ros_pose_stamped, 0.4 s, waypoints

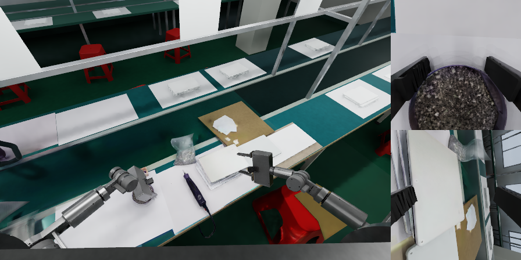R 580 -274 154, 54 69 -49, 55 15 82, 96. L 499 205 21, 18 -35 -92, -90 -44 0, 70. Base. Camera 60 -2 1017, 66 -3 -75, -2 -100 2
right_pose: {position: {x: 0.5804, y: -0.2741, z: 0.1544}, orientation: {x: 0.420, y: 0.753, z: 0.500, w: 0.078}}
right_gripper: {position: 0.0956}
left_pose: {position: {x: 0.4992, y: 0.2047, z: 0.0214}, orientation: {x: 0.831, y: -0.518, z: 0.171, w: 0.105}}
left_gripper: {position: 0.0704}
base: {forward: 0.0000, left: 0.0000, turn_left: 0.000}

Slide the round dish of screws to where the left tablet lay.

right_pose: {position: {x: 0.5806, y: -0.2742, z: 0.1545}, orientation: {x: 0.419, y: 0.754, z: 0.500, w: 0.078}}
left_pose: {position: {x: 0.4890, y: 0.2261, z: 0.0213}, orientation: {x: 0.831, y: -0.518, z: 0.171, w: 0.105}}
left_gripper: {position: 0.0696}
